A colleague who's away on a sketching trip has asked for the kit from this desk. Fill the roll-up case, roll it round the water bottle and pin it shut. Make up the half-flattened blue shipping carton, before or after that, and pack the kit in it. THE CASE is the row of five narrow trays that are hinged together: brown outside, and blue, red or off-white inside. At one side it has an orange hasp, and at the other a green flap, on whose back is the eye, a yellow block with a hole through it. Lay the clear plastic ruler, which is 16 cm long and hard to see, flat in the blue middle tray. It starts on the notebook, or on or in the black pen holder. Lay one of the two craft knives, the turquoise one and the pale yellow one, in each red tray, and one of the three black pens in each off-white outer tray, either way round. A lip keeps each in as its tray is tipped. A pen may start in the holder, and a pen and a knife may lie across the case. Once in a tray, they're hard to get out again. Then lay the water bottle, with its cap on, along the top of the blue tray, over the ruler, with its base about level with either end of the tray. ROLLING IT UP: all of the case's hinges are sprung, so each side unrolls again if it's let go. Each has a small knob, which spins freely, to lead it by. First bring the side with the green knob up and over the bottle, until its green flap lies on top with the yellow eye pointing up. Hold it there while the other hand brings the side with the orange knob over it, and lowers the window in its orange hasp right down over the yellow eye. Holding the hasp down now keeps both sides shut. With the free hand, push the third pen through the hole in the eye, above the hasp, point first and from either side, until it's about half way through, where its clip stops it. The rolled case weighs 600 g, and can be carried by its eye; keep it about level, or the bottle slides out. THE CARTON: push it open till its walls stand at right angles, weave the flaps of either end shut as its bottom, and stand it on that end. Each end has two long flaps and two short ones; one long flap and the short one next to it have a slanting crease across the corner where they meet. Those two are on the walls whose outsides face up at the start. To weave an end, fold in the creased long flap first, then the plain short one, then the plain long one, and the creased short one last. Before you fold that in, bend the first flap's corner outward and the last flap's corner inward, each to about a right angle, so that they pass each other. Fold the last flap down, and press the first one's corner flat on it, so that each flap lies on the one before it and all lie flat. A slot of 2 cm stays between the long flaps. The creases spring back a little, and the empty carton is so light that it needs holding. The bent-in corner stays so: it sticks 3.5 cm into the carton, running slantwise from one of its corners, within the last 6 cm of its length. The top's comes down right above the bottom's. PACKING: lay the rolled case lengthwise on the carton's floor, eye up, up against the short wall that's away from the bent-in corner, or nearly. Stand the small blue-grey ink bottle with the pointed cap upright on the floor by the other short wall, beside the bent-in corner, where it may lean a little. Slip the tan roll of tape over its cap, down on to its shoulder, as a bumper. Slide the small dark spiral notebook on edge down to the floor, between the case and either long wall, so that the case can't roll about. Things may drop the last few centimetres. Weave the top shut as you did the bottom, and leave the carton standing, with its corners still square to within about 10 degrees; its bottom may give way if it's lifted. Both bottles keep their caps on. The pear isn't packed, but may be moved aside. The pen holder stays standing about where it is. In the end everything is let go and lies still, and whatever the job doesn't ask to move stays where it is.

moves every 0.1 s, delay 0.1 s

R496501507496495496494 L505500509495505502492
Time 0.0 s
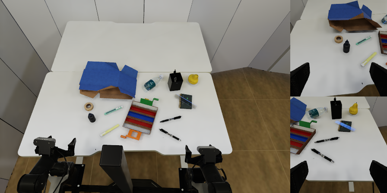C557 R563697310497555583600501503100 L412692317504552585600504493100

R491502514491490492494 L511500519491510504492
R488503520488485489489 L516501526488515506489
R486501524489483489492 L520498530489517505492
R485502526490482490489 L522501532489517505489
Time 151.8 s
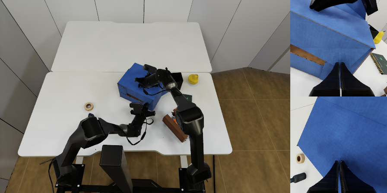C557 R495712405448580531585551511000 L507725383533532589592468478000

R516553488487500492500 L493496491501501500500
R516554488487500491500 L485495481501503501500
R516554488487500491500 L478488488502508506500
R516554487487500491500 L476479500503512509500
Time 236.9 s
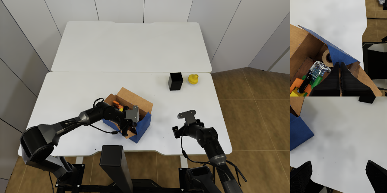C557 R549703337482583553594500533087 L491707339552585509502510401000

L509508506
L505504504
L503500502
L502500501
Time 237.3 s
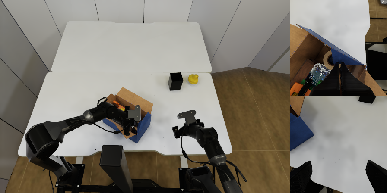C557 R549703337482583553594500533087 L493710341551585509502509400000

L494494489499501502500
L488489479497502505500
L487489477496502505500
L485490476496502506500
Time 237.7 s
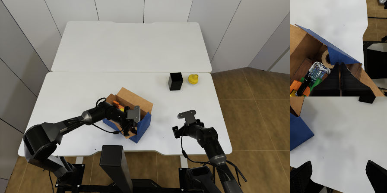C557 R549703337482583553594500533087 L491708338550586508501508400000

L486490478497502506500
L486490478497502506500
L487491481497502506500
L491493486498501504500
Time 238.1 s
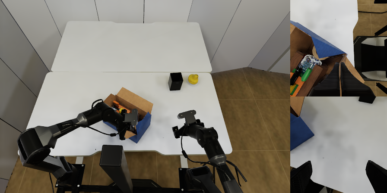C557 R549703337482583553594500533087 L487705332545589503499504400000

L492497488499501503500
L493500490499501503500
L492502489499502503500
L491505488498502504500
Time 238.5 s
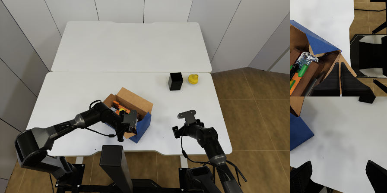C557 R549703337482583553594500533087 L485704330543590502499503400000

L491506488498502504500
L491506488498501504500
L492504490499501504500
L494503492499501503500
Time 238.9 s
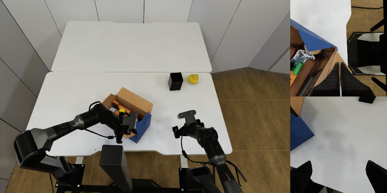C557 R549703337482583553594500533087 L484705327541591500498501400000

L495502494
L495502495
L495502495
L496502496
L496502496
L496502496
L496502496
L496502496
L496502496
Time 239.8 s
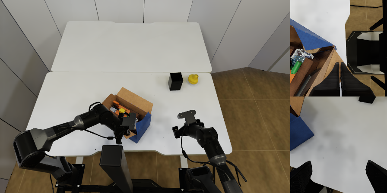C557 R549703337482583553594500533087 L483705326540592500497501400000

L497501497
L498500498
hold
hold
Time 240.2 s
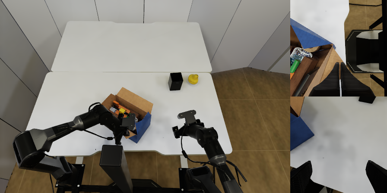C557 R549703337482583553594500533087 L482705326539592499497501400000

R489495509498496502494 L499501499
R478490518496491504494 L500501498
R471485523495488504489 L500501498
R468487525494486505488 L496507498500501501500
R467490526494486505488 L492513498
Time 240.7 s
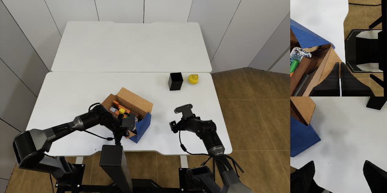C557 R543699343474583549591505540075 L482706325539592499497500400000

R466491526494485505491 L490517499500501502500
R465493526495485506488 L493517505502500500500
R464495526495485507488 L494518510
R464494526496485507491 L495518512503499498500
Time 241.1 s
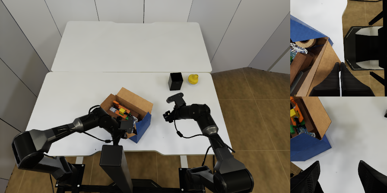C557 R532697353462584539584514553058 L479711324537593499495500400000

R464496526496485507488 L497513510
R464498526497485508489 L499508507
R464499526497486508494 L501504505
R464500526498486509488 L501503504
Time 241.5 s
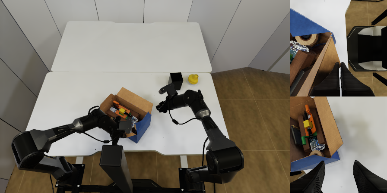C557 R521696363450581529573522564044 L478714326538593500496502400000

R464501525498485509488 L501503504
R465503524499485509492 L501503504
R464504524500485510488 L496490504504501499500
R464505524500486511490 L490477505507502498500
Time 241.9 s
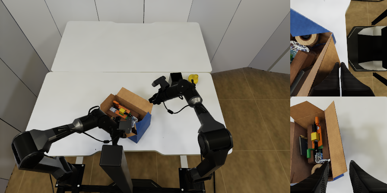C557 R510697373438576521561529574028 L478714326538592501496502400000

R466506522500486510495 L487469504509503497500
R466507521501486511488 L476476507511505498500
R465509521502486512494 L468486511513505498500
R468508519502487511495 L467494511513505498500
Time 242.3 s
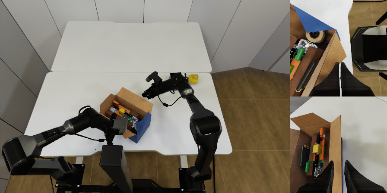C557 R499700382428568512547535581014 L473706328541591508493512401000

R469510518503488512493 L464500512513505499500
R469511518503488513495 L464501514513505498500
R471510515503488513495 L467501513512505497500
R495509508502492509500 L481502518510504497500
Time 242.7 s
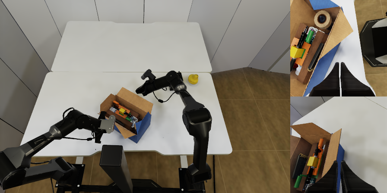C557 R490705390419558506533537587001 L460707332543589518488525404000

R519508502501495504500 L493503525509504497500
R528505499501497502500 L500502525507502498500
R516511500 L502502516504501499500
R498516498500498502504 L502501508
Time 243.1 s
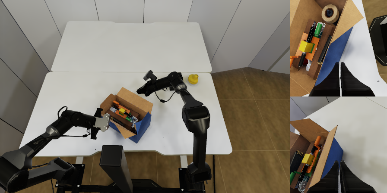C557 R493709392416555502527537589000 L456708338546586523485533407000

R480517497 L507493516502499498500
R470521498 L512486527504498497500
R477516499 L517486536504498497500
R488508500 L520490539503499498500
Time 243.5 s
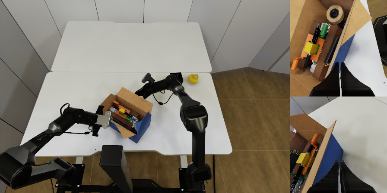C557 R488715391416554501525538589000 L458707343546585524485535407000

R496500501 L520504537500500500500
R499498503 L519514534499500500500
R500498503 L515525526499500500500
R500498502 L512533518499501501500
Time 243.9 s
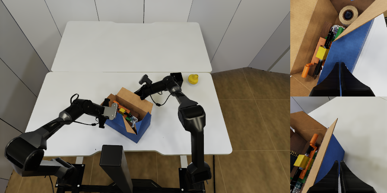C557 R486716391416554500525538589000 L464709353546586523485533407000

R499498502 L508524511
R499498502 L505513506
R500498502 L496495507500499500500
R500498502 L489482510499498500500
